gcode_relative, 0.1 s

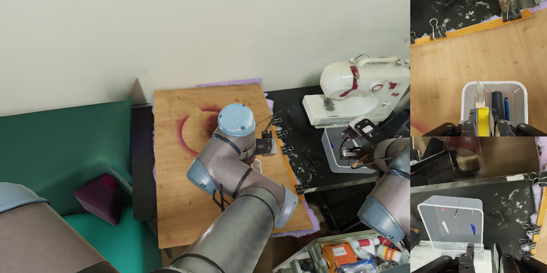R 494 -471 175, 55 -19 -82, 17 98 -11, 29. L 547 -187 68, 11 -22 -97, -96 21 -16, 21. Camera 189 5 785, 57 -10 -82, -17 -99 1

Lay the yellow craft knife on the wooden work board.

T1 G91 G1 X0.0 Y0.0 Z0.0 A0.0 B0.0 C0.0 S29.9
T2 G91 G1 X0.0 Y0.0 Z0.0 A0.0 B0.0 C0.0 S21.5
